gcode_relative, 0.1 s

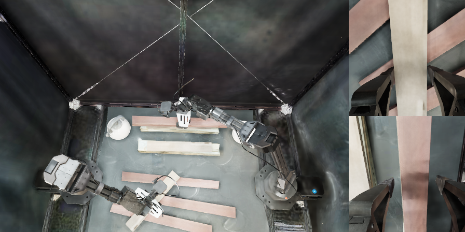R 297 3 109, -1 26 -97, 100 0 -1, 62. L -79 118 27, 21 -16 -97, -64 -77 -1, 50. Camera -190 11 1251, 41 1 -91, 3 -100 0

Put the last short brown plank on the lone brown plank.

T1 G91 G1 X-8.0 Y-6.0 Z7.8 A0.1 B-0.1 C-0.1 S62.8
T2 G91 G1 X1.3 Y0.4 Z10.5 A0.4 B-0.1 C-0.9 S37.0
